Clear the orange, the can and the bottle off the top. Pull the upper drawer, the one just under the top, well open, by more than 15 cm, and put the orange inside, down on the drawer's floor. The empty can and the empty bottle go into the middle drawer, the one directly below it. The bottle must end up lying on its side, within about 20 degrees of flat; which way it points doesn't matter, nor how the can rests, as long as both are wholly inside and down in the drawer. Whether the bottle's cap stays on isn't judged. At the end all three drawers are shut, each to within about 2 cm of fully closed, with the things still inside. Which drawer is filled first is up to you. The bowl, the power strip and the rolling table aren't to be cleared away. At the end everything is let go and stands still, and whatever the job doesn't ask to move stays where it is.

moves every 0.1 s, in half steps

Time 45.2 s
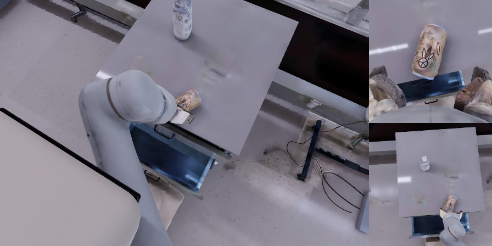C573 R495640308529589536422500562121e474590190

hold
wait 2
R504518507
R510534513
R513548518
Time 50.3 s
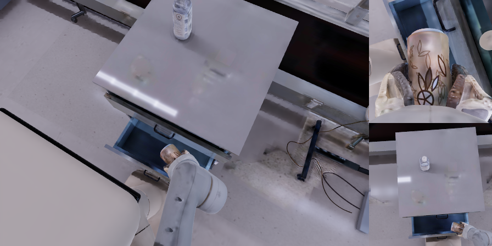C573 R496683273474591533428505430061e462592174

R510570494507464503490
R510570494507466503490
R510570497505472504490
R510572497503480505490
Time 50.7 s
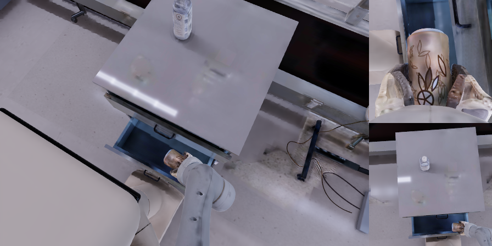C573 R498696272466589531446509416061e473590180

R508572498502490503490
R507572496
R503572498
R504572500
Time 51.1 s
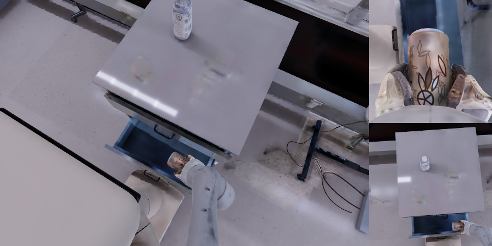C573 R501710272465588532448510415061e483590187

R503570501
R501570502
R501572502
R501572502
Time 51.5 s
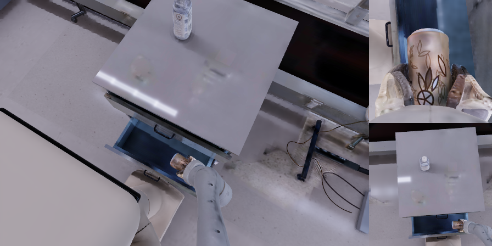C573 R502724273465588532448510415061e494592195

R500572500
R500572500
R499572503
R499572503
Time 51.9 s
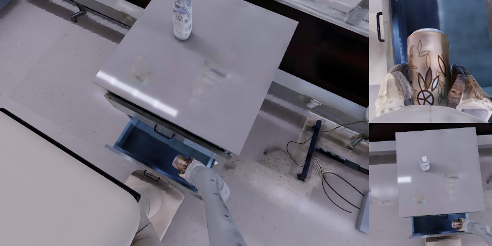C573 R504738274465588532448510415061e507596205

R498572501
R500572500
R500572500
R500574500
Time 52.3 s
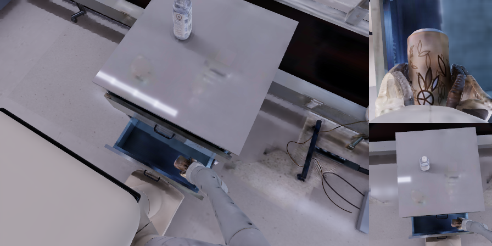C573 R505752274465588531448510415061e520603215

R497574499
R497572499
R497572499
R497570499
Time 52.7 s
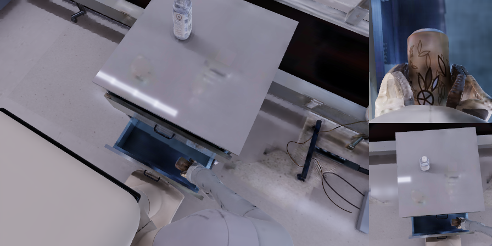C573 R505766274465588531448509415061e532613226

R495544499
R495538499
R499538503
R498540501
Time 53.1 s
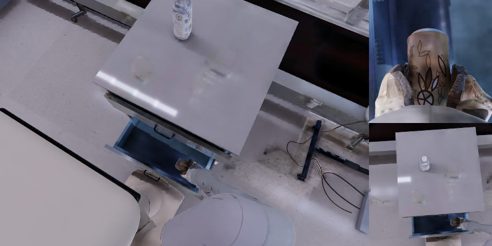C573 R505775274464588531448509415061e538620232

R498524501
R498520501
R499520503
R497520502
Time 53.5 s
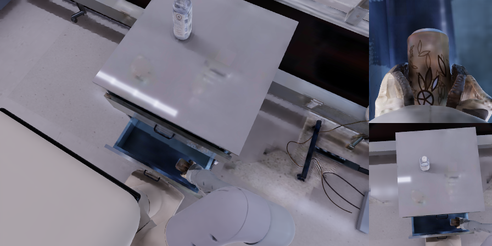C573 R505779274464588531448508415061e542624235

R497516502
R498510501
R499508503
R499510503
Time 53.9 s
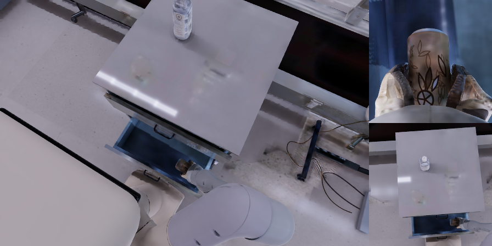C573 R505781274464588531448508415061e543627237

R499510503
R499510503
R499510503
R499506503500498500527
